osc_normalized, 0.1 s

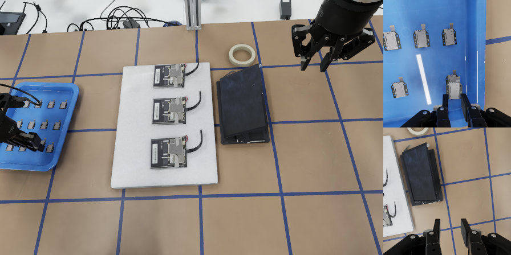R 512 -250 358, 0 -2 -100, -17 -99 2, 34. L 472 517 53, -7 -18 -98, -13 -97 18, 24. Camera 188 -11 778, 42 4 -91, -2 -100 -5

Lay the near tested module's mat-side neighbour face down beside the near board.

[0.000, 0.000, 0.000, 0.000, 0.000, 0.000, 0.22, -0.012, -0.101, 0.035, -0.122, 0.031, -0.041, 0.99]
